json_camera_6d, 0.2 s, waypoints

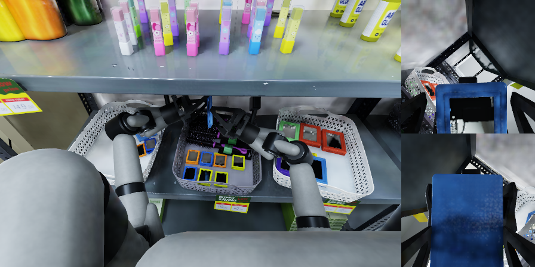R 36 -58 568, -87 -49 3, -3 11 99, 73. L 16 -103 576, 91 -40 3, -1 -9 -100, 88. Base. Camera 547, 0 -70 -72
{"right": {"position": [0.036, -0.058, 0.568], "rotation": [0.493, -0.864, 0.107, -0.027, 0.108, 0.994], "gripper": 0.073}, "left": {"position": [0.016, -0.103, 0.576], "rotation": [-0.405, -0.910, 0.088, -0.008, -0.092, -0.996], "gripper": 0.088}, "base": [0.000, 0.000, 0.000]}

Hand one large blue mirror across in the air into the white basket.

{"right": {"position": [0.036, -0.058, 0.568], "rotation": [0.493, -0.864, 0.107, -0.026, 0.108, 0.994], "gripper": 0.054}, "left": {"position": [0.013, -0.102, 0.576], "rotation": [-0.402, -0.912, 0.087, -0.007, -0.092, -0.996], "gripper": 0.090}, "base": [0.000, 0.000, 0.000]}
